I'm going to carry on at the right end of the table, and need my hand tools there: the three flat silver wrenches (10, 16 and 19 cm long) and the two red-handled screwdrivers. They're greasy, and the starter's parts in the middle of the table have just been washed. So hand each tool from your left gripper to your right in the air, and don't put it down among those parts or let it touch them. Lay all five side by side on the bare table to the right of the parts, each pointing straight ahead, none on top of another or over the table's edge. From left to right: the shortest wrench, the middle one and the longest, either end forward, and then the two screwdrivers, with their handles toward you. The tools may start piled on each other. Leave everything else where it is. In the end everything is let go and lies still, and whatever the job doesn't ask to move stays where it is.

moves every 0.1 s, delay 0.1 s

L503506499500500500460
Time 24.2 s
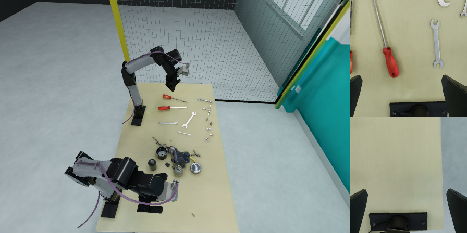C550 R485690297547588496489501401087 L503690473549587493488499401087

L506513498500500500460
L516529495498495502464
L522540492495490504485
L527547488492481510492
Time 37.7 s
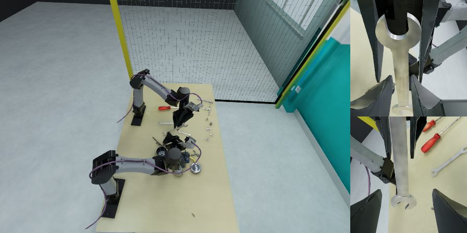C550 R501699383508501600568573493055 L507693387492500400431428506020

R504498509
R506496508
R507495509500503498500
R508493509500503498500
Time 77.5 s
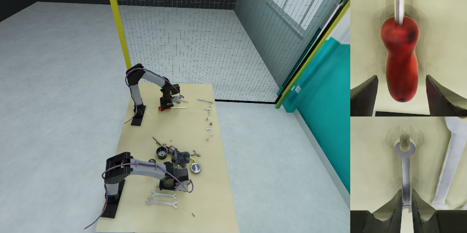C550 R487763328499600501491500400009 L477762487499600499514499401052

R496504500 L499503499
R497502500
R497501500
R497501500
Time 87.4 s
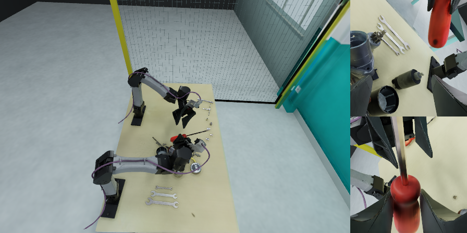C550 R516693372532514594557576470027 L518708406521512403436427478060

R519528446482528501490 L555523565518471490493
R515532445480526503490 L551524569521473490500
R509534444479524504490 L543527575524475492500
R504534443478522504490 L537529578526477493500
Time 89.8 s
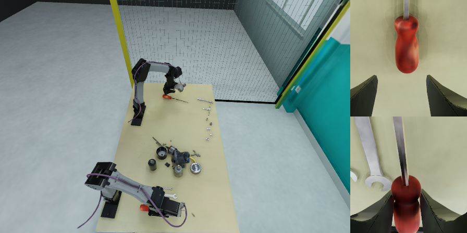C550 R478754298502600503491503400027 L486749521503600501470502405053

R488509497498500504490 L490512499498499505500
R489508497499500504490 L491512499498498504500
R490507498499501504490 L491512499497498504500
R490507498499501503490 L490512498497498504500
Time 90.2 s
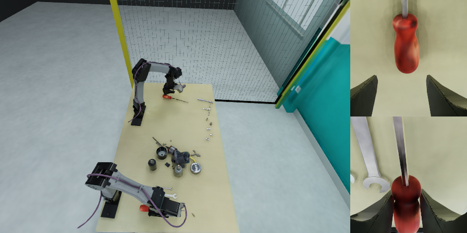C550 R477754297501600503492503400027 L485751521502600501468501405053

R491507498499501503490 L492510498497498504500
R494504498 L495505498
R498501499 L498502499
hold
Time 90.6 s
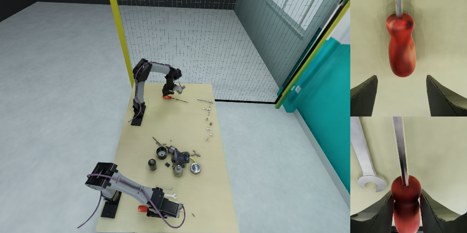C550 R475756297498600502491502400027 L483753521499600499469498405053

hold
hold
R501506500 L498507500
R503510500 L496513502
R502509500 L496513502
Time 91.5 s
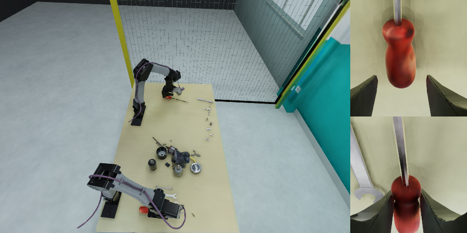C550 R476760296498600501491501400027 L482758521498600498471498404053

R500506501 L501509501
R500504501 L501506501
R500504501 L501506501
R500505501 L502507501
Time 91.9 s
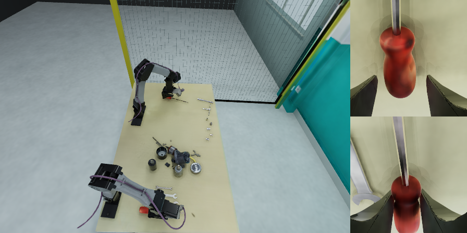C550 R475762296498600502491501400027 L482761521498600498471498404053

R500504501 L501506500
R499502501 L501504500
L501501501
L502501501
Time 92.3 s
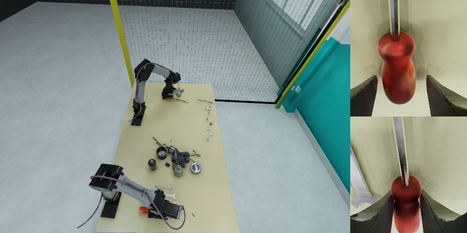C550 R475763296498600502491501400027 L481762521498600498471497404053

L502501501
R500500501500500500521 L502501501501500499460
R500500501500500500521 L501500501500500499460
R501500500500500500518 L501500500500500500465
L501500500500500500469
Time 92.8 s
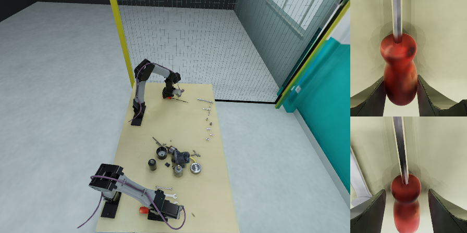C550 R475763296498600502491501400046 L482763521498600498471498404032

L501500500500500500469
L500500500500500500469
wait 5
R501494500 L501492500
R501488500 L501485499
R506473503501501496500 L514468494501498494490
R513458506502502492500 L529452490502496487490
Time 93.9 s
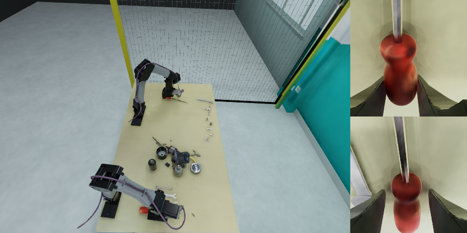C550 R474763297496600502491502400047 L480762520496600496471496404032

R531452514505504483500 L554448481501494477490
R544453522509505476500 L572451469499493469490
R549460532514505475521 L578461456493493467490
R550465537517505475521 L576466448488492468490
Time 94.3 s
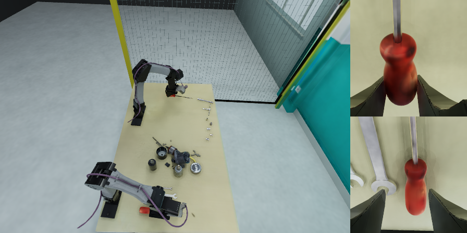C550 R483751300511599507487508401056 L496752513517599498475502403032

R552466540519504475512 L572465442483494470490
R550463542520503475500 L569462438481495470490
R547459545521501476500 L564458432478498472490
R545456546522499476500 L558455427476500474490
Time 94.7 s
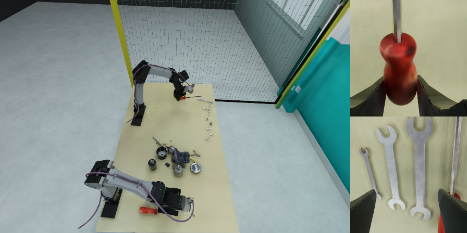C550 R497746309531593519487525404067 L515748499540591488479497402032

R542453547523497477500 L548454422474502477490
R538450548524496478500 L542452419472504479490
R533447550525493479500 L530451415471507482490
R528445551525491480500 L521453412470510485490
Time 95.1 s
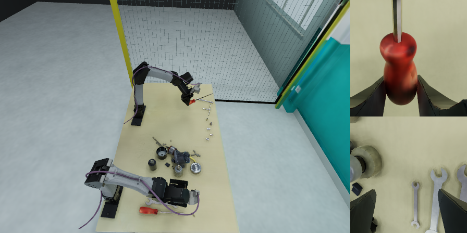C550 R513737323552576539497547412067 L535738475562572467473480406032

R522443552525489481500 L509453411469513488490
R517442553525487482500 L502451411469515491490
R510442553525485484500 L491450411469518493490
R504442553524483486500 L484448412470520495490
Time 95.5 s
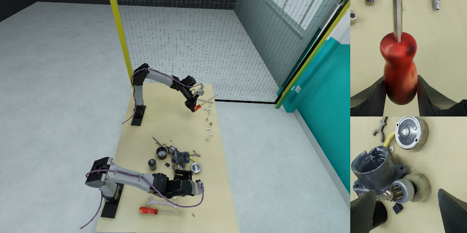C550 R521726335561556556514562423067 L541731453564554446461463416032

R496444552523480487500 L473449414471522498490
R491445551523478488500 L466448416472524499490
R484449550521475489500 L456449421474526501490
R478454549520474492500 L448451425475528503490
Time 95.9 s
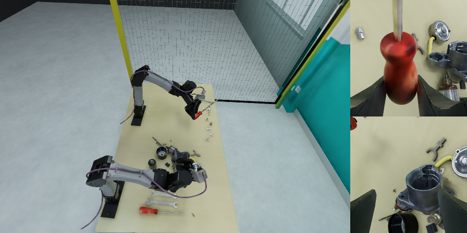C550 R524711350557531576538572442067 L538720426554533422443446438032

R472460547517472494500 L440453431478530504490
R467464544515471495500 L434455436480532505490
R464469542513470495500 L429458443483533506490
R462472541511470495500 L426461449485533507490
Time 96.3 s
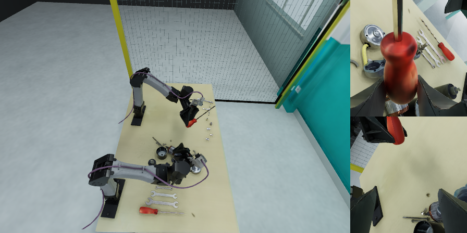C550 R517698366535508593562573470067 L523709401525512404430434474032

R465480538507474498500 L430468460489530507490
R470486535505478500500 L437473468492527507490
R482488526503486499500 L454479478495519505490
R490489519502491500500 L467484484497513504490
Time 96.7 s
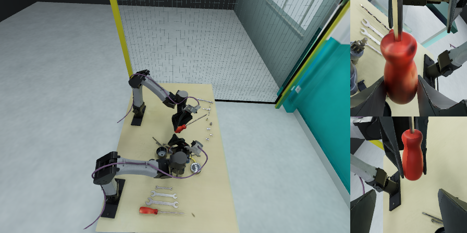C550 R509695378514501599568572490067 L506703388499502400430429500032

R495490510501495499500 L480488492498507502490
R497491506500497498500 L487490496498505500490
R498491503500498497500 L490491499499504499490
R498491503500498497500 L490493499499503499490
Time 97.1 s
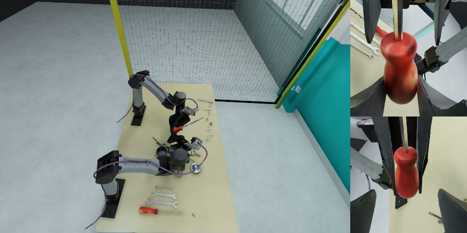C550 R508694380512501599567574492067 L503701386495501400432427503032

R498491503501498496500 L491493499499503499490
R498491503501498496500 L491493499499503499490
R498493502500498497500 L492492499499503498490
R498496501 L494493500499502498490
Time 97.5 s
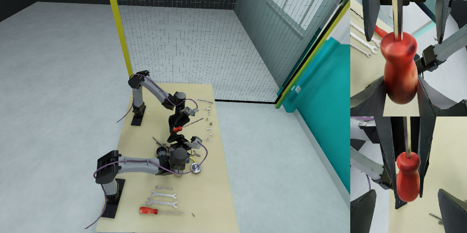C550 R508693380511500599568573492067 L502701386494501400433426504032

R499498500 L496493500
L498493501
L498494501
L499496500
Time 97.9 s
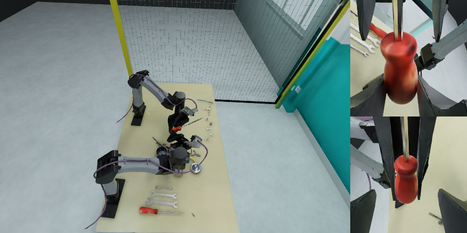C550 R508692380510500600569572493067 L501700386492500400432427505032

hold
hold
hold
R499498508501501500500
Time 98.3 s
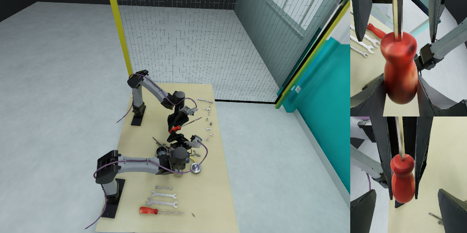C550 R508692380509500600569572493067 L501700386492500400432427505032

R498498515502502500500
R498498514502503501500
R501501512502504503500
R504503510501505504500
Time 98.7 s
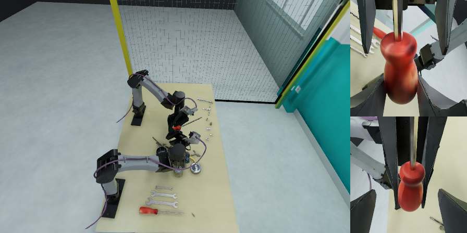C550 R506690385508498600572569496067 L501700386492500400432427505032

R504505511501504504500
R505506510501504504500
R506506509500504504500
R506507506500504505500
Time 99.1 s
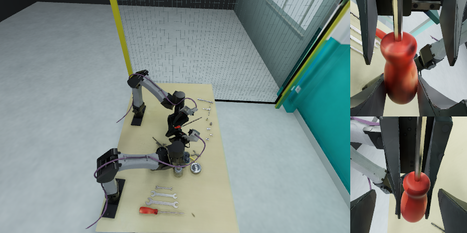C550 R506690388509497600572569496067 L501700386492500400432427505032

R506505507500504504500
R507504508500503503500
R507504507500503503500
R507504504500503503500
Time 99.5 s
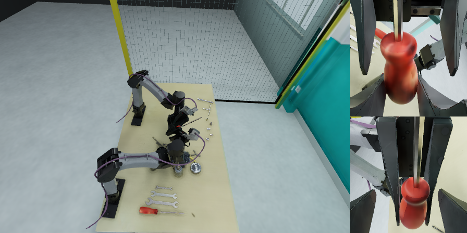C550 R506690391509498600571570495067 L501700386492500400432427505032

R506504501500503503500
R505503501500503503484
R505503501500503503484
R504503501500502502491
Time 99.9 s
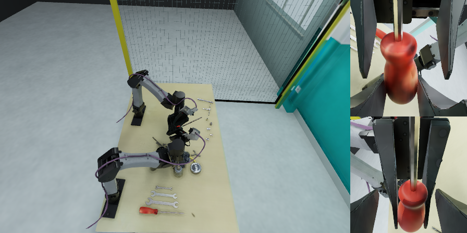C550 R507691391511498599571571494057 L501700386492500400432427505032

R503503500
R501501500
hold
R500500500500500500460
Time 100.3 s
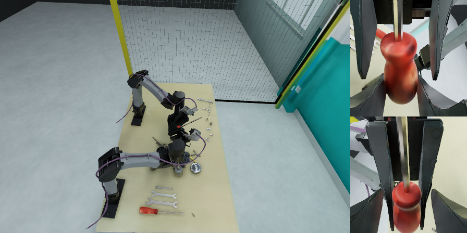C550 R508692391512498599569572493052 L501700386492500400432427505032

R499500500500500500460
R499500500500500500465
R499500500500500500474
R499500500500500500474
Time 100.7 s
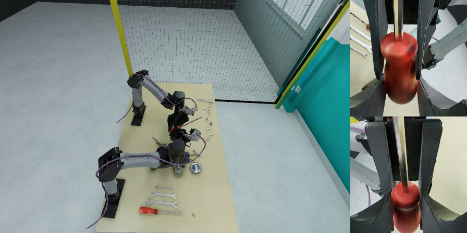C550 R508692391512498599569572493027 L501700386492500400431427506032

R499500500500500500474
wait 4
L501500500500500500516
L501500500500500500516
L501500500500500500514
hold
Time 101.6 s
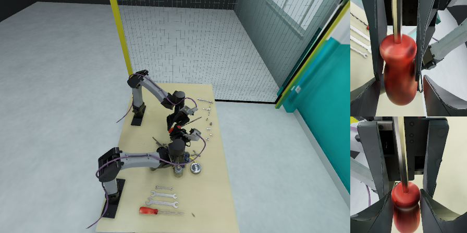C550 R508692391512498599569572493027 L501699386492500400431428506046

L500502500
L500502500
R500500491 L501502506500500500540
R501500483500502500490 L502502511501499500540
R512504465497510501490 L513499518503493502523
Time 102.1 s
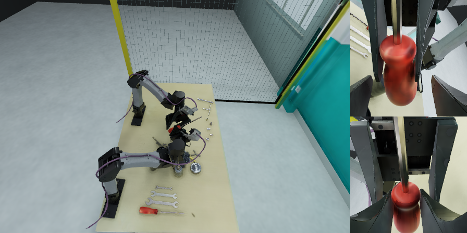C550 R508692391513498599568573493027 L501699386492500400431428506075

R524505448495518501490 L522496523504487504500
R534506436491526498490 L532491522506480501500
R539509433487530497490 L538487518508475500500
R536519431483531497490 L539489516511473498500
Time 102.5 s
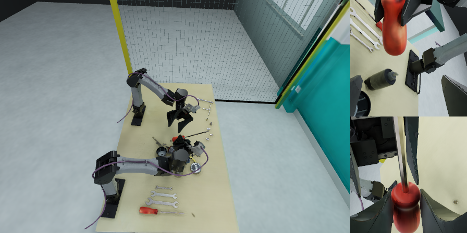C550 R516698375531508595557578474027 L506700391503508400440420492086

R534524429480530497490 L540493518514473497500
R526527425477528498490 L537498523517473496500
R519529423475526500490 L535500527519474495500
R509529423472523502490 L529501532521475495500
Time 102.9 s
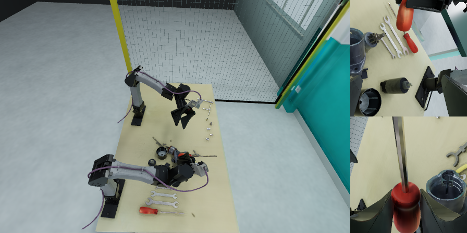C550 R525713349559535573531573439027 L515700397529528409452421460086

R502529422471520504490 L525501536522476495500
R492526423470516505490 L519502541524478495500
R486523423470513506490 L515503545526480495500
R477520426470509509490 L509503549527482495500
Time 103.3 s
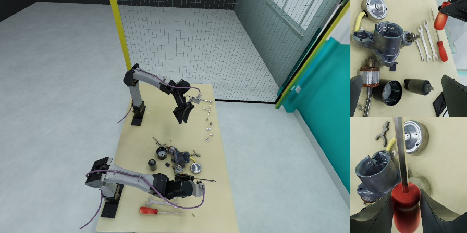C550 R520727329561561550507559419027 L518702406543548424464432437086

R471519427471507511490 L505502551528484496500
R463516431472503513490 L499500554529486497500
R458515433474501516490 L496498556529487497500
R451512439476497519490 L492496559529489497500
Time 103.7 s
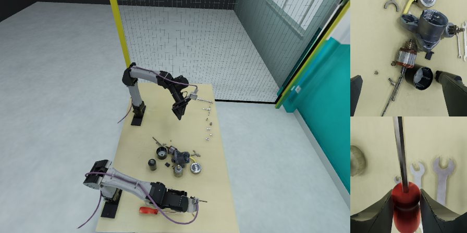C550 R506739308546585527488535407027 L515704419549569447476453415086

R447511441477495520490 L489495560529491498500
R444513446480492522490 L486493560528493499500
R441517450483491525490 L484492559528494500500
R449525462488491523490 L486492553524495499500
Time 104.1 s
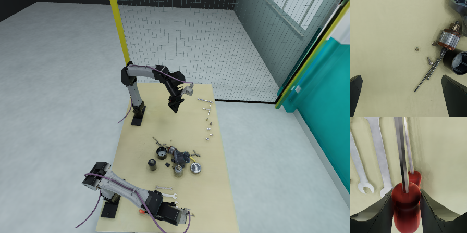C550 R484744291517598507485510402027 L507702438548584476485481403086

R457535471492492521490 L489491548520497499500
R471534483496494515490 L494494538514498499500
R483528490498496508490 L498496529510499499500
R493516494499497503490 L499498518506499499500
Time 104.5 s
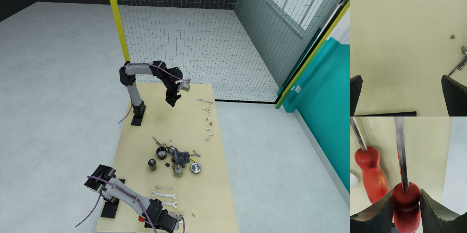C550 R475753285501600502489502401027 L504700448549587489487495401086

R494509497501498503490 L499499512504499499500
R496506497 L499499508
R496505498 L499499507
R497504498 L499500507
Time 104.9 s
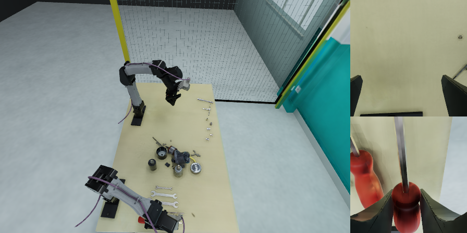C550 R474755284499600501492501400027 L504700450549587491487498401086

R497504498 L499500507
R497503498 L499500506
R498502499 L499501504
L499502502
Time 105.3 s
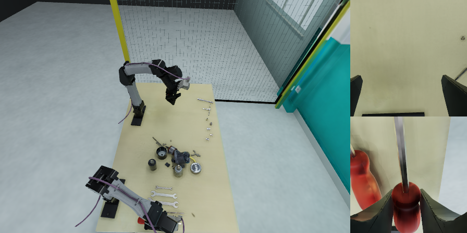C550 R473756283498600502491502400027 L504699451550586493488499401086

L499502501
L499502500
L499502500
L499502500
L499502500
L499502500
L499502500
L499502500
L499502500
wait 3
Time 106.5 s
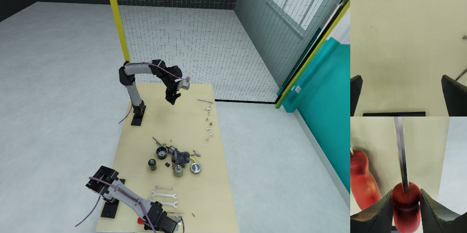C550 R473756283498600502492502400027 L504700452550587493488500401086

hold
R500506500
R500511500
R501510500
R501509500
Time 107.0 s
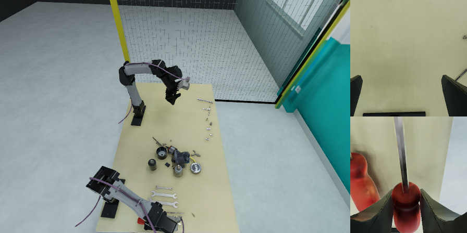C550 R473758284497600502492502400027 L504700452550587493488500401086

R503508499
R502509499
R502509499
R502507500499501499490
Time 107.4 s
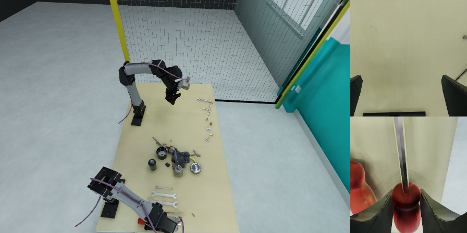C550 R473761284497600502492502400027 L504700452550587493488500401086

R502506499
R502506499
R502505500
R502503500
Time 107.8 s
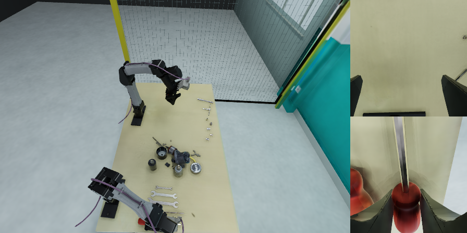C550 R473763284497600502492502400027 L504700452550587493488500401086

R502501500
R503500499
R503500499500501499521
R503500499500501499521
R503500499500501499518
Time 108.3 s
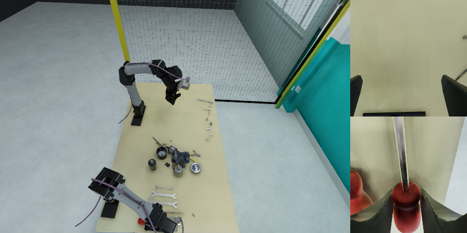C550 R472764284497600502492502400046 L504700452550587493488500401086

R502500499
R502500499
hold
hold
